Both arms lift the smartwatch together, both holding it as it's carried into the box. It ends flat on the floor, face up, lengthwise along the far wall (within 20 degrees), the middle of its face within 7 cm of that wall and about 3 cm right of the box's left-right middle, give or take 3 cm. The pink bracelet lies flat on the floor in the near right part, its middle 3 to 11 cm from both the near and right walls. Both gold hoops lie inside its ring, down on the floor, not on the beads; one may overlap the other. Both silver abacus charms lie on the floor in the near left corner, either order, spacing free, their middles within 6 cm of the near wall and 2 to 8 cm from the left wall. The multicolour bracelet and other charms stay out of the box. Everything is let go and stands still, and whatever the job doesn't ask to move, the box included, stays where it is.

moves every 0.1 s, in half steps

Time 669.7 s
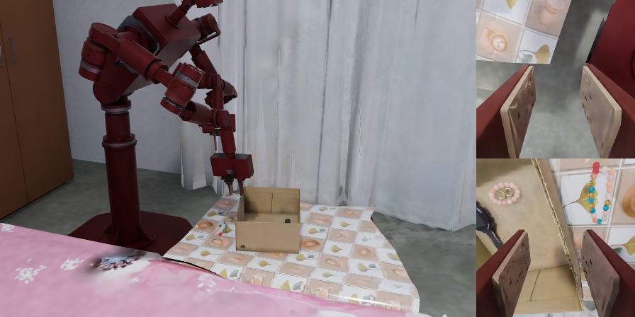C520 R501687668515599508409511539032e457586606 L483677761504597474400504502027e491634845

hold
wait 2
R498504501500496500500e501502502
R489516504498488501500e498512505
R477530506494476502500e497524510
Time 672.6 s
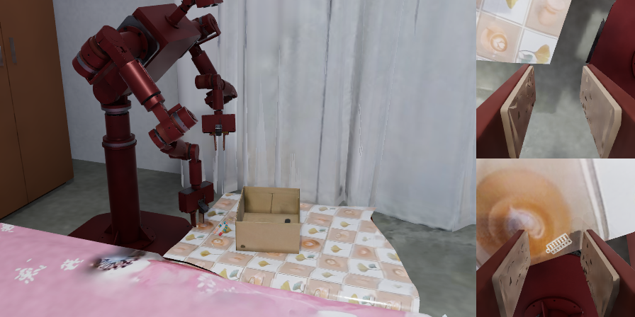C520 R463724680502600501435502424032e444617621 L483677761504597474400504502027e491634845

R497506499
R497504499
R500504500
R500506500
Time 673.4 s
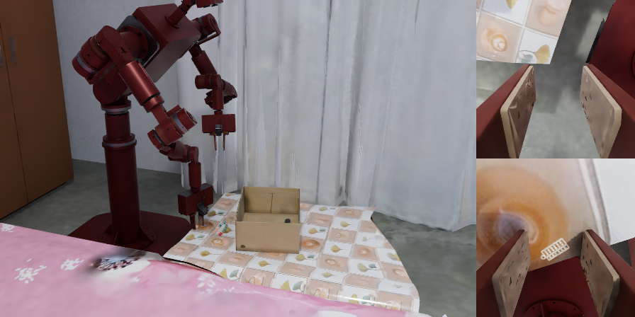C520 R463726680502600501435502424032e443618621 L483677761504597474400504502027e491634845

hold
R500502500
R500504500
hold
hold
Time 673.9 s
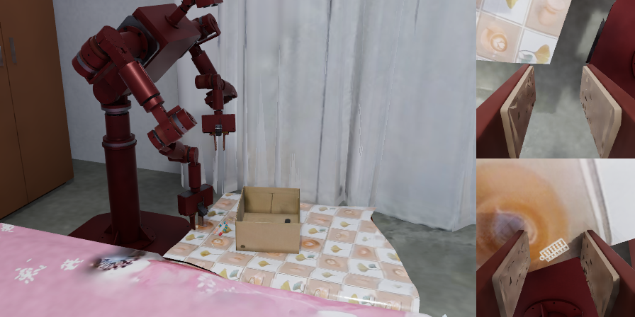C520 R463727680502600501435502424032e443618622 L483677761504597474400504502027e491634845

hold
hold
hold
R502502499
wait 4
R500500500500500500493
R500500500500500500493
R497500499500498500487
R500498500500498500487
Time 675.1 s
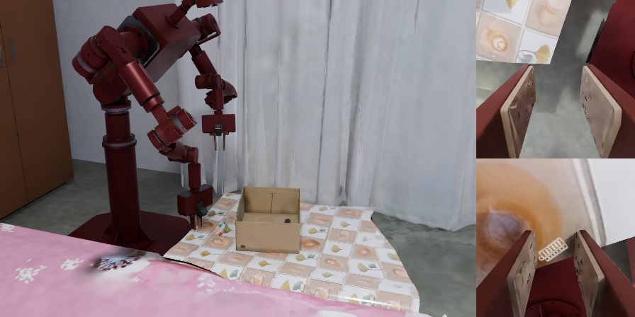C520 R462727679501600500435501424021e443618622 L483677761504597474400504502027e491634845

R501496502500498500487
R501498502500500500489
R500500500500500500490
R500500500502500499493
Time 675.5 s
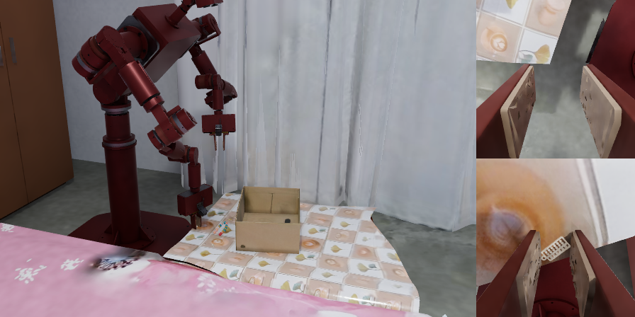C520 R462727680501600501435501424018e443618621 L483677761504597474400504502027e491634845

R500500500500500500493
R511474502500498500490
R522448507503496497490
R531442508507484491490
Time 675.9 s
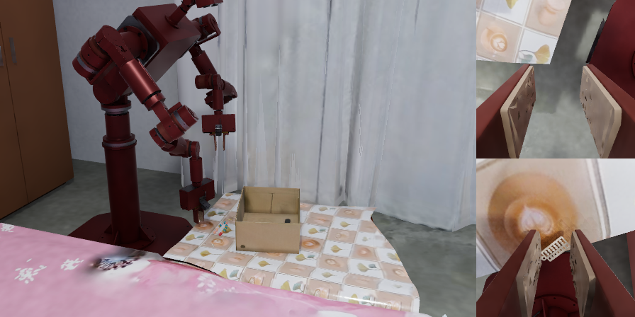C520 R465720681503600503438504421018e445615619 L483677761504597474400504502027e491634845

R532448508513472489490
R549446512512470487490
R566444517512472487490
R576444522513472489490
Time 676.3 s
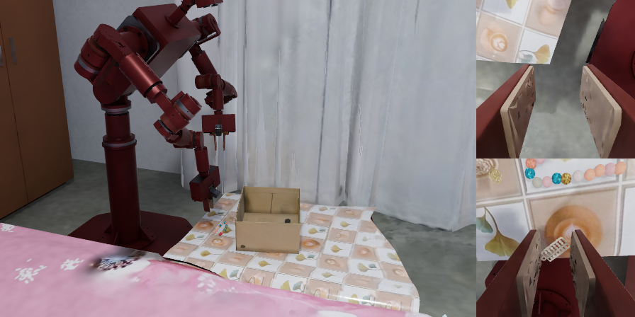C520 R476709684510599513458517411018e450606614 L483677761504597474400504502027e491634845

R580446522511476490490
R578446523510478488490
R578446523510476488490
R578446523511476490490
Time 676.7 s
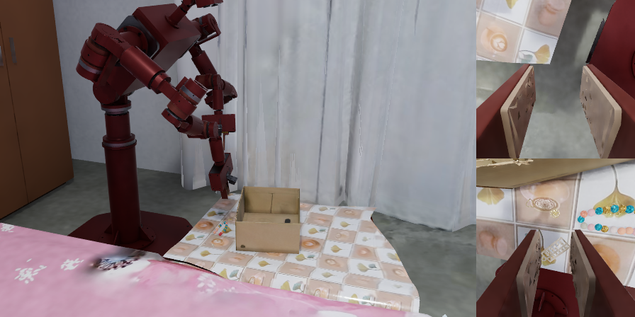C520 R492698689515596524477527406018e457596614 L483677761504597474400504502027e491634845

R578446523511476490490
R578444523511476490490
R579444525511476490490
R546468515506488494490
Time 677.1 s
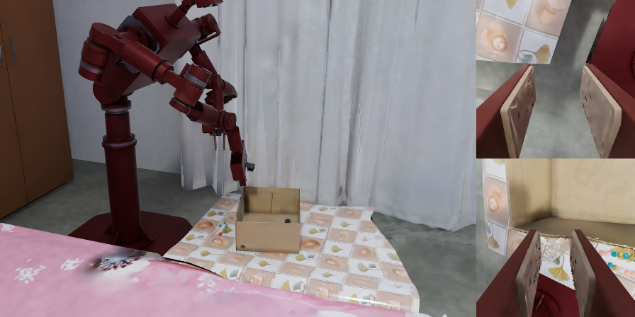C520 R509687694517593533496534406018e462588616 L483677761504597474400504502027e491634845

R512492504
hold
hold
hold
R505502502e499504503
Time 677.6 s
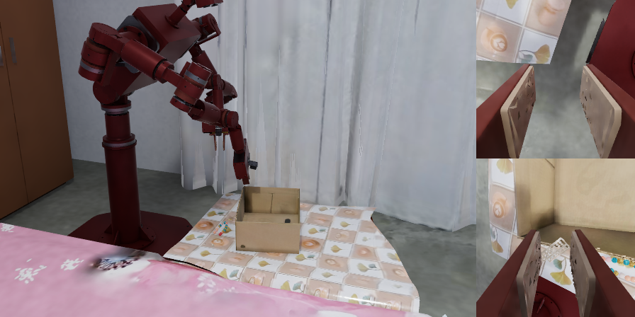C520 R510686694518593534496535406018e462588617 L483677761504597474400504502027e491634845

R519512506501498497490e500514513
R534528511e501528525
R543542514503500497490e499540539
R544554516503500497490e496548548
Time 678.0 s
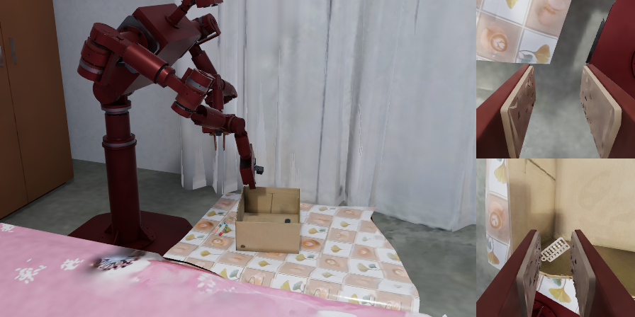C520 R517693696519592534498535407018e462594623 L483677761504597474400504502027e491634845

R539564514501500497490e492554556
R529572511e488556562
R517578507e484554563
R499580504501504502490e482548562
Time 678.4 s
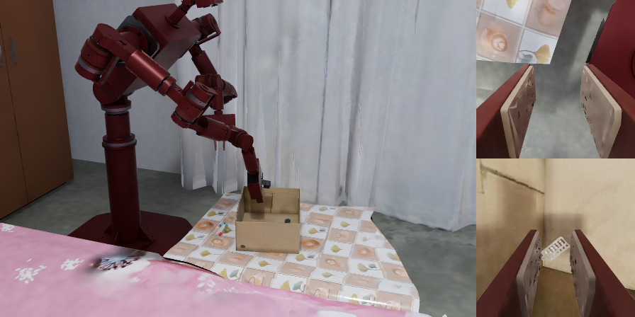C520 R523709697520592534498535406018e460605635 L483677761504597474400504502027e491634845

R487578500499504504490e482542555
R480568499e484534550
R477552500499502504490e486524537
R483530500e492514524
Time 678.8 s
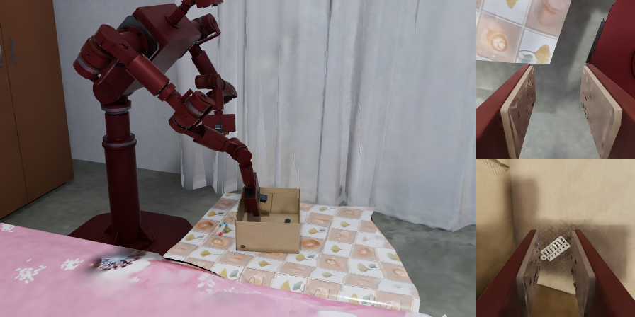C520 R520721696518593533496535406018e457612644 L483677761504597474400504502027e491634845

R492512503e498506511
hold
hold
hold
hold
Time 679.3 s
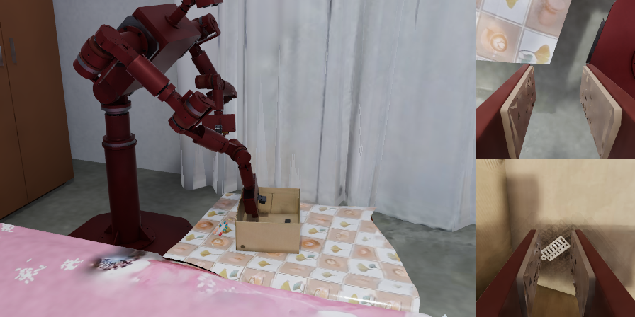C520 R519722696518593533496535406018e456612645 L483677761504597474400504502027e491634845

R499500498498500501514
R500500500500500500514
R501500502500500500505
hold
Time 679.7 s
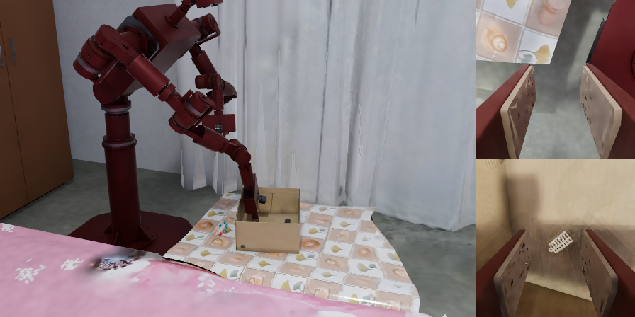C520 R519722696518593533496534406031e456612645 L483677761504597474400504502027e491634845

hold
hold
R509478488
R516458479498504501500
R512434481494512500500
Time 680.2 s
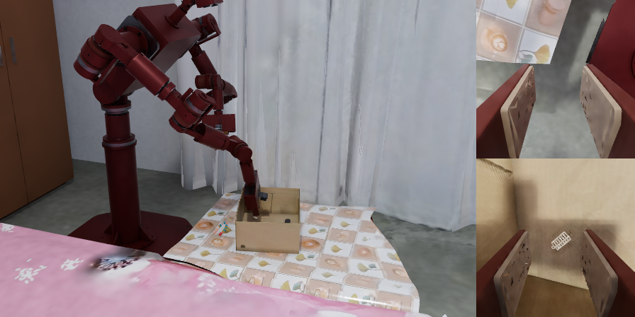C520 R520716695518593532492534406031e458609640 L483677761504597474400504502027e491634845

R504418492492518501500
R495422480489522500500
R487430471489528500500
R480446461487528500500
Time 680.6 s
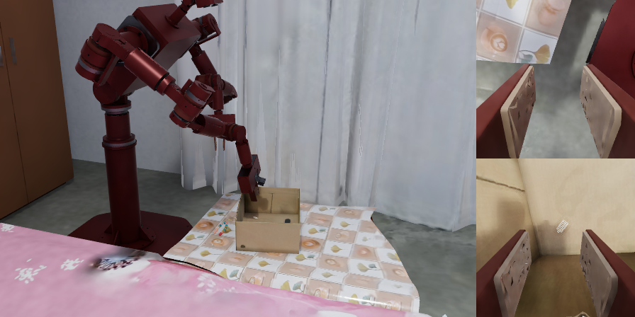C520 R518701691522595522473528408031e460602628 L483677761504597474400504502027e491634845

R476458457487528500500
R476462456487530500500
R473464454487530500500
R473466454487528500500
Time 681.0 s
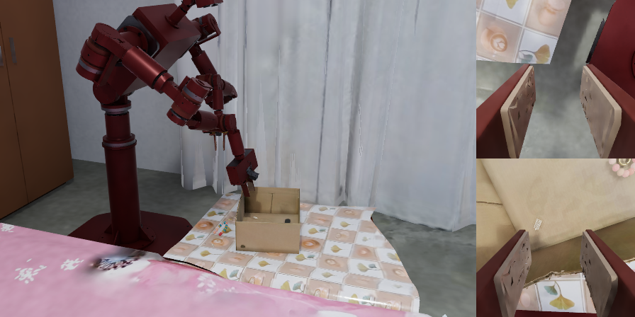C520 R513693683524597510454520413031e459599621 L483677761504597474400504502027e491634845

R473466454487528500500
R486480473492516501500
R497496492
hold
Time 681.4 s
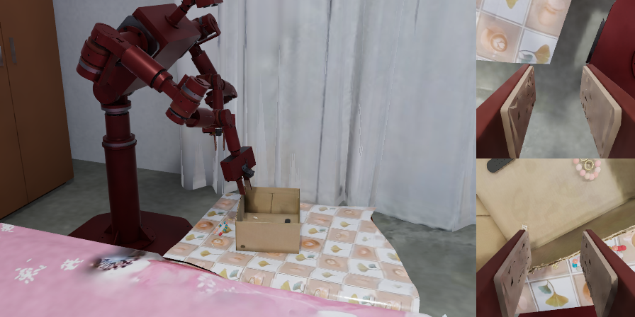C520 R509689678525597501444515419031e458597618 L483677761504597474400504502027e491634845

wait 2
R495492493497510499500
R488486485494520500500
R477476470494518500500
R467466461494514500500
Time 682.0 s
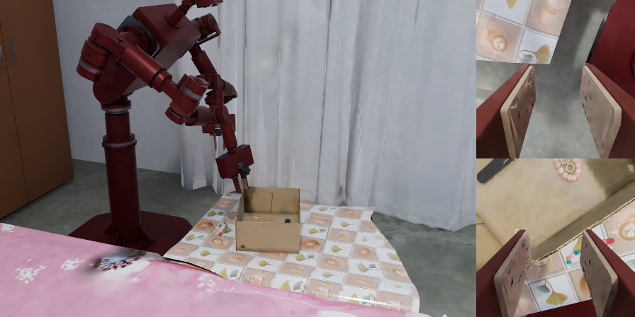C520 R505685673524597494435512425031e458596616 L483677761504597474400504502027e491634845

R463460450494514500500
R460458446496512499500
R459456445496512499500
R459456445494514500500
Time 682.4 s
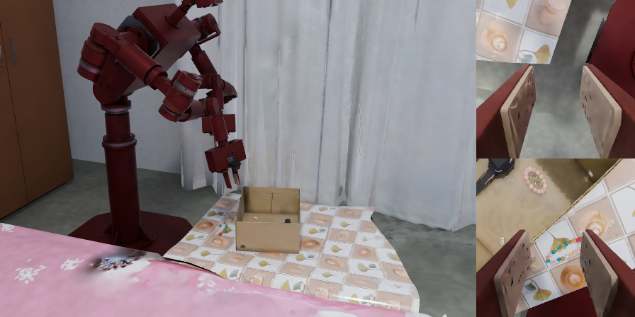C520 R497676662524596488428509432031e455591607 L483677761504597474400504502027e491634845

R459456445494514500500
R457456445494514500500
R476474468498508501500
R495494491
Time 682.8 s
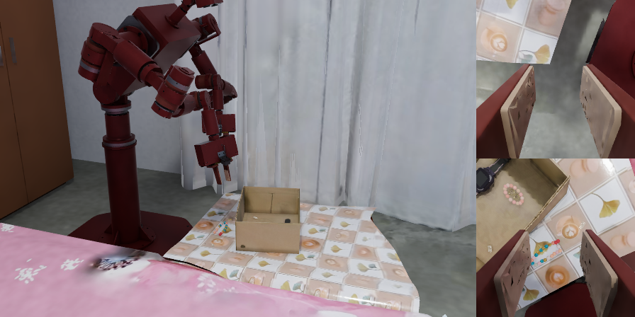C520 R490669654522596484423507437031e451587600 L483677761504597474400504502027e491634845

hold
hold
hold
R502512499500502500500e501506504
R504544494498510501500e498524511
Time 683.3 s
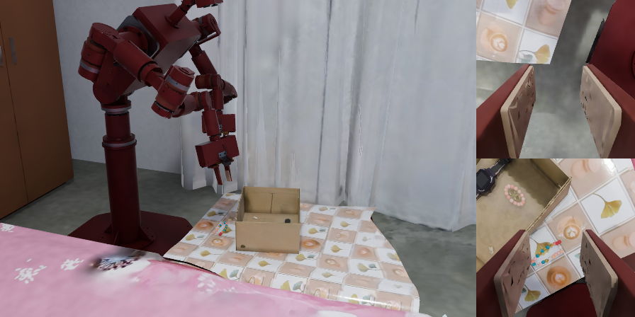C520 R491670654522596484422508438031e451587600 L483677761504597474400504502027e491634845

R503586486499518503500e492546520
R493622481497524503500e484566527
R482642473494526502500e479576535
R470650468492522501500e473578537
